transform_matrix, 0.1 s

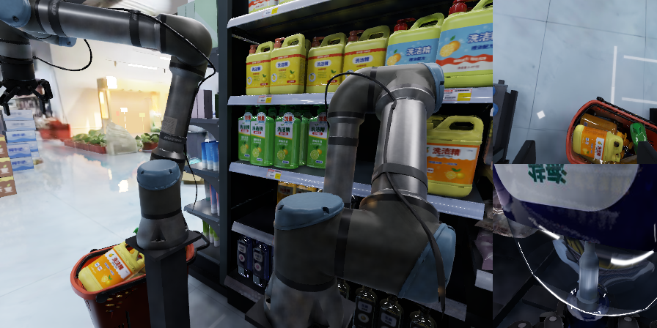R 544 -409 218, 87 -33 37, 35 94 0, 36. L -184 667 530, 7 36 -93, 99 10 12, 88. Camera -396 -396 538, 77 60 -21, 61 -79 0
right matrix: 0.348 0.353 0.868 0.544 -0.135 0.936 -0.326 -0.409 -0.928 -0.004 0.374 0.218; gripper: 0.036
left matrix: -0.133 0.988 0.074 -0.184 0.929 0.098 0.357 0.667 0.345 0.116 -0.931 0.530; gripper: 0.088

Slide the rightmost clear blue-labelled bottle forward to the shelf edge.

right matrix: 0.343 0.354 0.870 0.542 -0.136 0.935 -0.326 -0.409 -0.929 -0.006 0.369 0.217; gripper: 0.000
left matrix: -0.134 0.988 0.074 -0.184 0.929 0.100 0.357 0.667 0.346 0.117 -0.931 0.530
